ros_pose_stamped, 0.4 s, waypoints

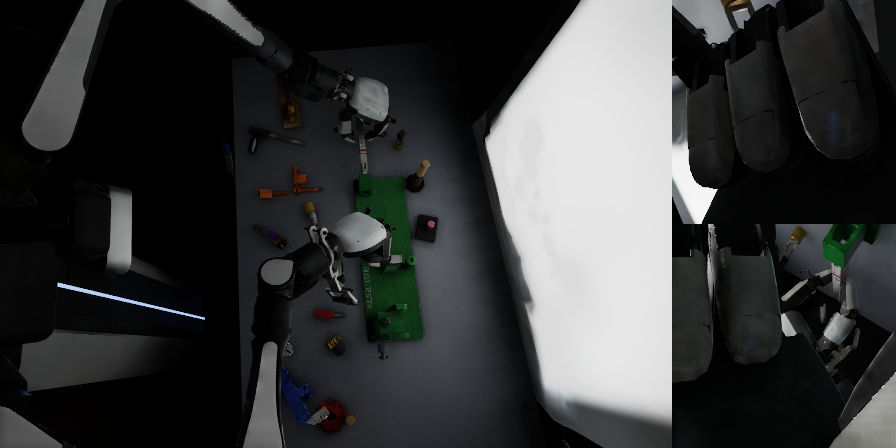R 436 25 82, 11 6 -99, -81 -57 -12, 95, tips 28 134 69, 31 10 79, 22 72 5, 35 72 -11, 50 70 -24. L 471 330 32, -6 -71 -70, 100 -6 -3, 13, tips 38 -90 69, 37 -51 71, 19 -71 12, 34 -70 -2, 41 -78 -26. Camera 358 -130 866, 3 29 -96, 99 -11 0
right_pose: {position: {x: 0.4364, y: 0.0247, z: 0.0818}, orientation: {x: -0.885, y: 0.461, z: -0.033, w: 0.051}}
right_gripper: {position: 0.0950}
right_thumb: {thumb_x: 0.0276, thumb_y: 0.1344, thumb_z: 0.0687}
right_index: {index_x: 0.0306, index_y: 0.0103, index_z: 0.0787}
right_middle: {middle_x: 0.0219, middle_y: 0.0722, middle_z: 0.0046}
right_ring: {ring_x: 0.0350, ring_y: 0.0723, ring_z: -0.0107}
right_little: {little_x: 0.0505, little_y: 0.0697, little_z: -0.0238}
left_pose: {position: {x: 0.4714, y: 0.3304, z: 0.0324}, orientation: {x: 0.668, y: 0.637, z: -0.288, w: 0.256}}
left_gripper: {position: 0.0128}
left_thumb: {thumb_x: 0.0378, thumb_y: -0.0905, thumb_z: 0.0694}
left_index: {index_x: 0.0365, index_y: -0.0505, index_z: 0.0705}
left_middle: {middle_x: 0.0194, middle_y: -0.0706, middle_z: 0.0119}
left_ring: {ring_x: 0.0343, ring_y: -0.0701, ring_z: -0.0023}
left_little: {little_x: 0.0410, little_y: -0.0780, little_z: -0.0263}

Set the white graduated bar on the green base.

right_pose: {position: {x: 0.4350, y: 0.0250, z: 0.0801}, orientation: {x: -0.885, y: 0.462, z: -0.038, w: 0.052}}
left_pose: {position: {x: 0.4684, y: 0.3255, z: 0.0308}, orientation: {x: 0.667, y: 0.636, z: -0.292, w: 0.254}}
left_gripper: {position: 0.0000}
